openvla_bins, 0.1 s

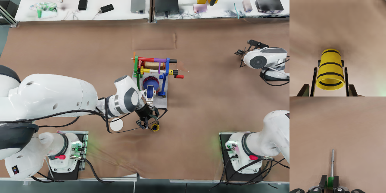R 733 -316 1053, 37 -40 84, 88 44 -18, 11. L 53 167 837, 45 71 54, 75 -63 20, 57. Camera 930, -3 -33 -94

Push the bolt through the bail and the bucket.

128 128 128 128 128 128 0 128 128 128 128 128 128 48
